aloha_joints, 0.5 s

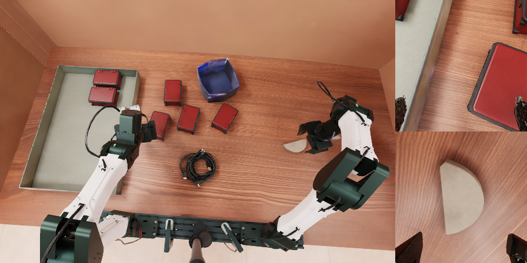R joints -24 121 95 -72 -8 45, 346 -385 66, -7 18 -98, -94 -33 1, 70. L joints -5 78 44 -19 -11 -13, 347 249 114, 60 13 -79, 20 -98 -1, 90. Camera 74 20 893, 33 1 -94, 7 -100 1
[-0.095, 1.360, 0.771, -0.337, -0.186, -0.227, 0.98, -0.414, 2.120, 1.666, -1.256, -0.139, 0.783, 0.76]

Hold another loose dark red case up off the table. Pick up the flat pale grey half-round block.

[-0.110, 1.219, 0.622, -0.297, 0.015, 0.027, 0.99, -0.414, 2.120, 1.666, -1.256, -0.139, 0.783, 0.77]
